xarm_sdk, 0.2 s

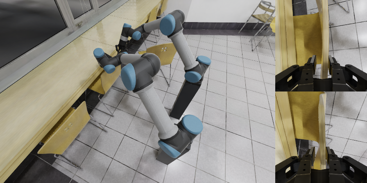R 788 -265 75, 18 41 -89, -97 -9 -23, 23. L 790 -11 75, 19 -33 -92, -97 10 -23, 23. Camera 171 672 887, 24 -55 -80, -92 -40 0
right.set_servo_cartesian([787.6, -264.6, 75.1, -165.5, 22.6, -79.2])
right.set_gripper_position(229)
left.set_servo_cartesian([789.7, -10.5, 75.0, -166.0, -17.6, -100.1])
left.set_gripper_position(232)

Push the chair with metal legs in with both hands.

right.set_servo_cartesian([788.5, -264.7, 75.3, -165.6, 22.3, -79.2])
right.set_gripper_position(628)
left.set_servo_cartesian([790.2, -9.6, 75.9, -165.9, -17.9, -100.1])
left.set_gripper_position(632)
